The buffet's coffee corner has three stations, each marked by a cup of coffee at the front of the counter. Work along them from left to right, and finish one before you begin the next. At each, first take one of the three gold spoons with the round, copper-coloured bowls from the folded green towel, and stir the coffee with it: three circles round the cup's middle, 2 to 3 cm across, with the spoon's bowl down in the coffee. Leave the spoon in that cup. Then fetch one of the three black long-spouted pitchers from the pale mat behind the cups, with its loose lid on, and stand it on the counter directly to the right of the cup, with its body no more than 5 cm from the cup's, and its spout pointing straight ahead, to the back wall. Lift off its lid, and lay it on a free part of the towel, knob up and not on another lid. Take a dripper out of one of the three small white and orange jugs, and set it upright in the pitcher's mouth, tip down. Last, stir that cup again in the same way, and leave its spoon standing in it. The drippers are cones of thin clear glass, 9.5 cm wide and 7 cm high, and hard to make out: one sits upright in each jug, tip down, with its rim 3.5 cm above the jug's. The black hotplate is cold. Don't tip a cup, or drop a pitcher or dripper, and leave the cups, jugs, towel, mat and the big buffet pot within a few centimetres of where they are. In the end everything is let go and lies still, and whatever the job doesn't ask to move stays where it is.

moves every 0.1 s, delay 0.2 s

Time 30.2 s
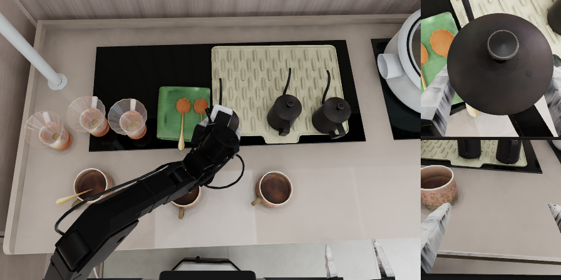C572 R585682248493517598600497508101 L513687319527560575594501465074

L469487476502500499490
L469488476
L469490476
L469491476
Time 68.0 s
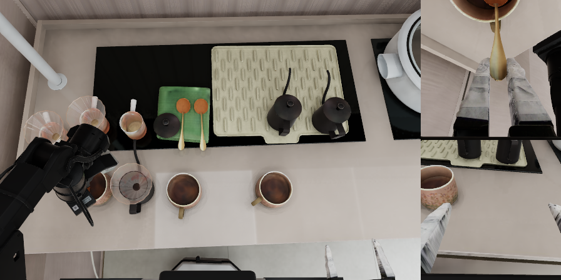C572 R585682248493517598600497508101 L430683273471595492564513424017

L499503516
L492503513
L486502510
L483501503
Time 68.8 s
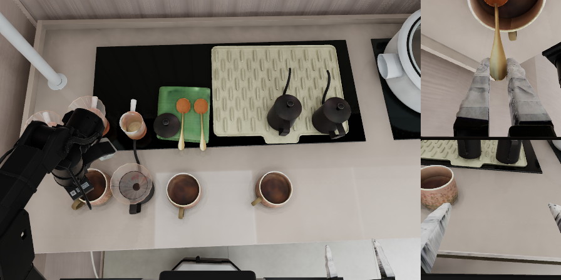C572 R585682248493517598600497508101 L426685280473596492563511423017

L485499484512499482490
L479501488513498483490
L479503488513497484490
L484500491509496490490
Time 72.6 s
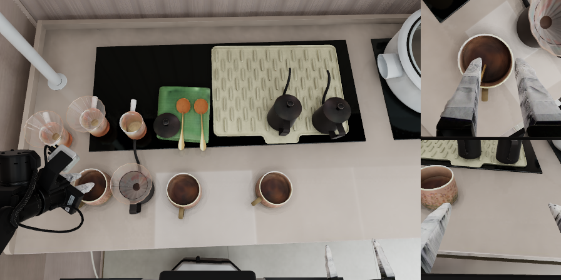C572 R585682248493517598600497508101 L436683283529585544585498448033

L540503515504494496500
L540505515503494496500
L540506515502494497500
L540507515502494497500
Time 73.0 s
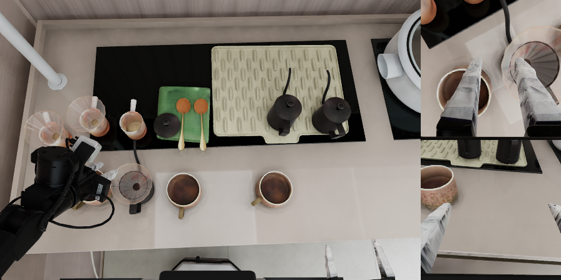C572 R585682248493517598600497508101 L449682291527580554591497459033

L540507516503493496500
L539508516503492496500
L539510516502493497500
L539512516502493497500
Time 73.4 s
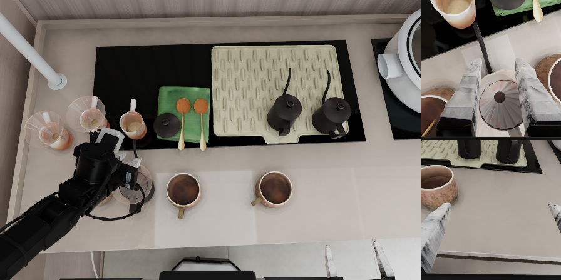C572 R585682248493517598600497508101 L461683298523576561596493472033

L538516516502492497500
L536519514502493498500
L525516508501496499500
L520517505500497499500
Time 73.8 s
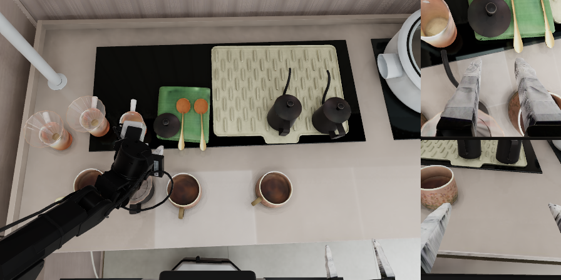C572 R585682248493517598600497508101 L474686305519571568598489485033

L516515506501495499500
L516513506501496499500
L514513504501497499500
L510509503
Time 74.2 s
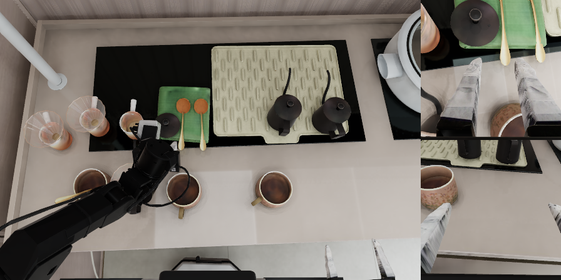C572 R585682248493517598600497508101 L480690308516569570599487491033

L507509501500498500500
L505508501501497499500
L505508501
L504509500501498499500
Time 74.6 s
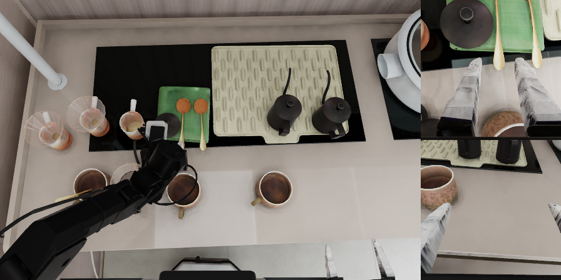C572 R585682248493517598600497508101 L483693310514568572599486494033

L503510499
L503509499500498500500
L503505499
L502503499
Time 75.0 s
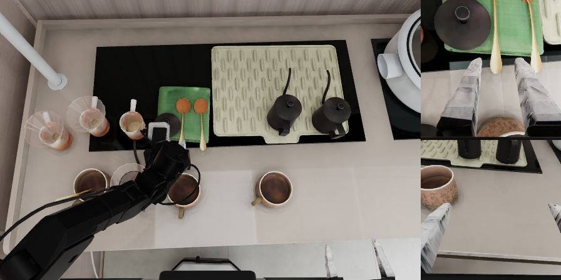C572 R585682248493517598600497508101 L484696310513567573599485496033

L502501499
hold
hold
hold
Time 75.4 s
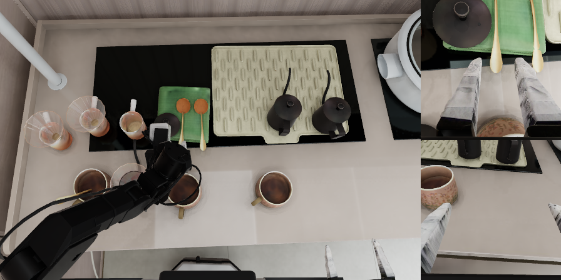C572 R585682248493517598600497508101 L485697310512567573599485497033

hold
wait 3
L502510501
L504520502
L504528502499500500500
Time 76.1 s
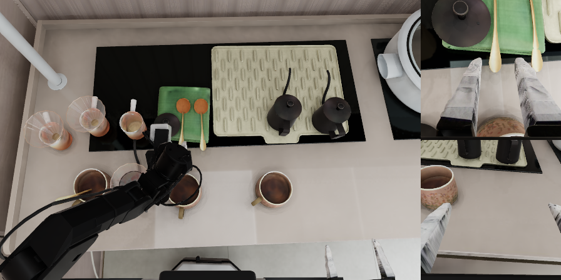C572 R585682248493517598600497508101 L485697310513567573599484497033

L503532503
L502528504498500500500
L501525504
L499519504
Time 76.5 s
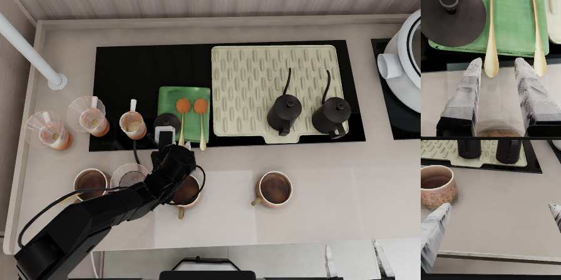C572 R585682248493517598600497508101 L487704312513566574599483497033

L499514504
L498508502499500500466
L498504501499500500466
L498502501500500500479
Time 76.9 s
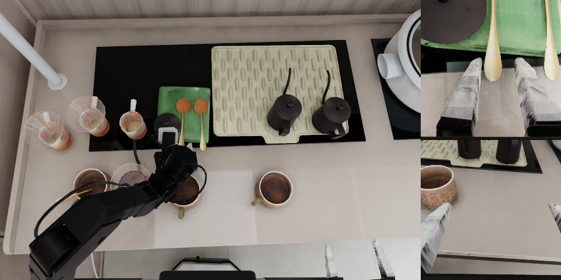C572 R585682248493517598600497508101 L488710313513567573599483498027

L499501501500500500484
L498501501500500500484
L498501501499500500484
L499491500
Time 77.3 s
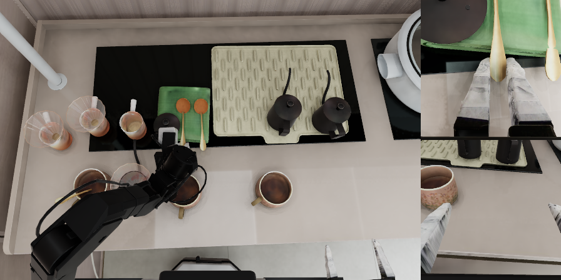C572 R585682248493517598600497508101 L488711313513566574598483498016

L499480499
L500467495
L501456492
L503465495503500498490
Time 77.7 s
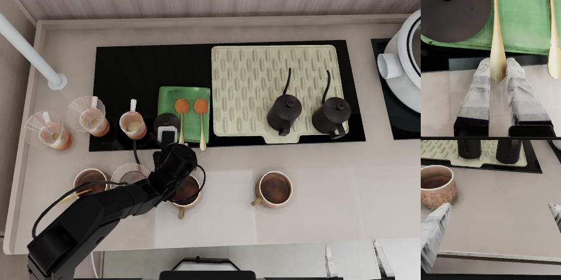C572 R585682248493517598600497508101 L487709312512569571599485498016

L504478498503500498490
L502490499
L501496499
L501497499
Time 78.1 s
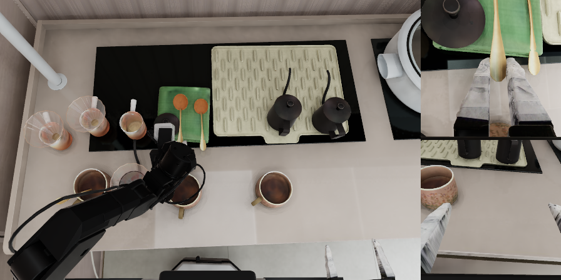C572 R585682248493517598600497508101 L487700311513568573599484498016

L501497500
L501497500
L501498500
hold
hold
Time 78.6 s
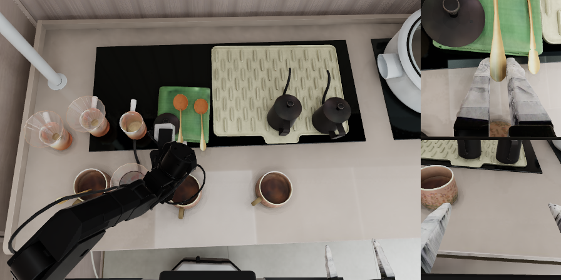C572 R585682248493517598600497508101 L487699311513568573599484498016

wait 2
L501492494494497497490
L502484488487494494490
L506477484485493492490
L508475483486493492490
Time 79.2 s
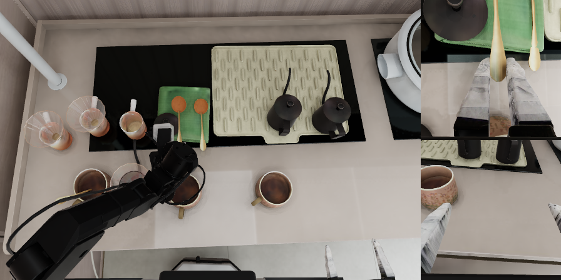C572 R585682248493517598600497508101 L487699309511572568598482503016

L508479480485494492490
L509482479485494492490
L508483479485493493490
L508484479484493493490
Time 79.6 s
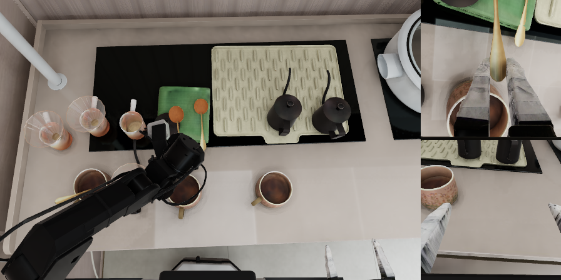C572 R585682248493517598600497508101 L489691301513584553594473520016

L508486479484494493490
L508488479484494493490
L508489478483493493490
L508489479483493493490
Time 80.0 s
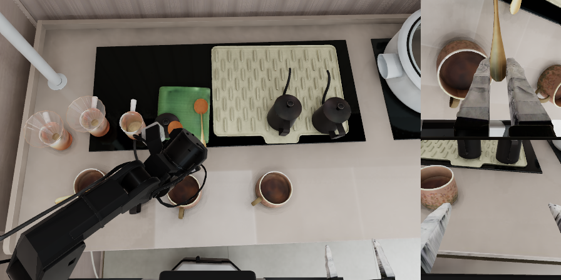C572 R585682248493517598600497508101 L491684292518592535588469536016

L508490479484493493490
L507490479484493494490
L507490477483493494490
L508491479484493493490
